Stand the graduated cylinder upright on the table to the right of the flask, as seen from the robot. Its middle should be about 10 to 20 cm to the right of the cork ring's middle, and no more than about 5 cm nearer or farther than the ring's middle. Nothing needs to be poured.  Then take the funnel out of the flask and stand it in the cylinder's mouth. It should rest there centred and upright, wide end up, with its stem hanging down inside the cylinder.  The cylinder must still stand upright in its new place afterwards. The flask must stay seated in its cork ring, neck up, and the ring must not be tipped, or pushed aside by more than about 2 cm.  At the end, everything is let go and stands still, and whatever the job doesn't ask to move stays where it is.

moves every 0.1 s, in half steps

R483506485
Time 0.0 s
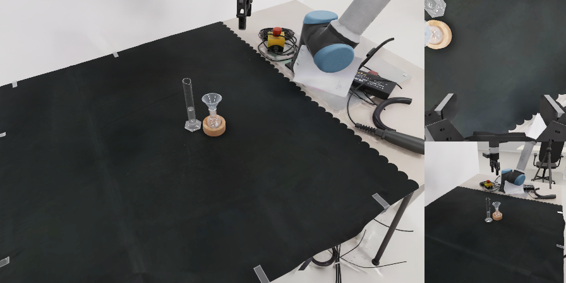C549 R520604462501600498525501597085

R465510472
R430520446
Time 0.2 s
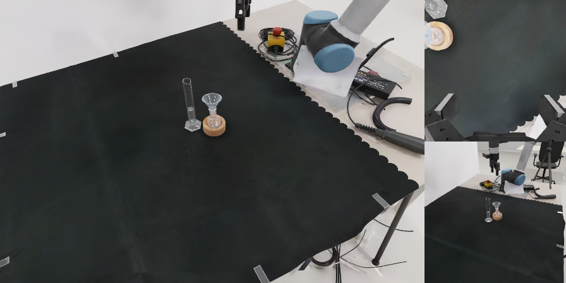C549 R519605462501600498525502597085

R403530421
R376538400
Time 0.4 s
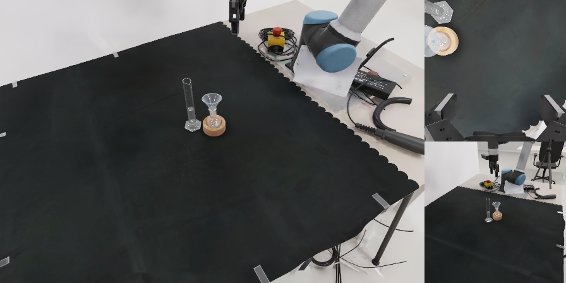C549 R513606457501600498525501597085

R357544384501500502500
R348550376
